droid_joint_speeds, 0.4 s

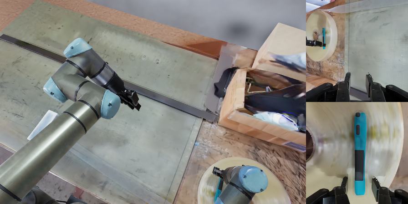R joints 72 -90 136 -145 -88 -18, 431 -262 53, 14 0 -99, 0 100 0, 45. L joints 85 -89 104 -109 -126 -5, 496 198 278, -1 -58 -81, 3 81 -58, 30. Camera 220 -4 952, 42 19 -89, 40 -92 0

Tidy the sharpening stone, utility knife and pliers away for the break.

[0.00, -0.13, -0.07, 0.21, 0.00, 0.00, 0.49, 0.00, 0.00, 0.00, 0.00, 0.00, 0.00, 0.66]
